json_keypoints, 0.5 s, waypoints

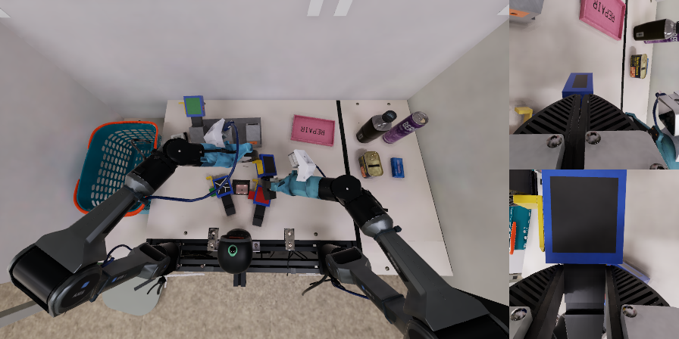R 236 -70 125, 24 70 -67, 22 -71 -67, 36. L 305 -20 172, 23 -72 -66, 0 -68 73, 0. Camera 111 -27 698, 28 1 -96, 1 -100 -1
{"right": {"points": [207.6, -154.7, 205.8, 230.0, -50.5, 144.0, 242.1, -90.1, 106.7]}, "left": {"points": [277.4, 66.2, 251.0, 304.6, -26.4, 179.0, 304.5, -12.8, 164.3]}}

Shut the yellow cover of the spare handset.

{"right": {"points": [208.4, -155.2, 206.1, 234.9, -63.8, 132.3, 239.2, -78.1, 118.9]}, "left": {"points": [280.0, 107.1, 285.6, 305.9, 14.3, 213.5, 305.7, 27.8, 198.7]}}
